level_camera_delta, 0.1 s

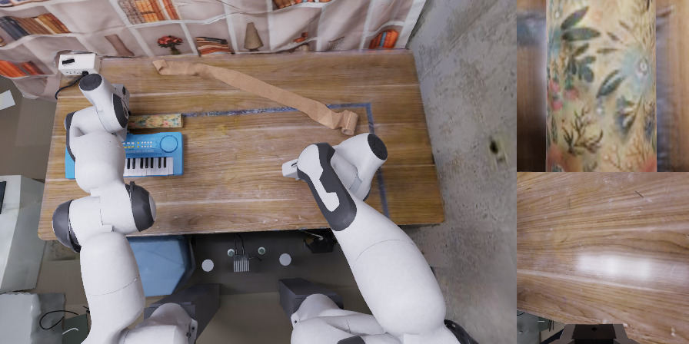R 138 917 238, -49 87 -3, 87 50 5, 0. L -495 1125 511, 0 100 0, -3 0 100, 64. Camera 1152, 1 96 27, 100 -1 0

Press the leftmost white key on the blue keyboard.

R500500500500500500500 L500500500500500500501
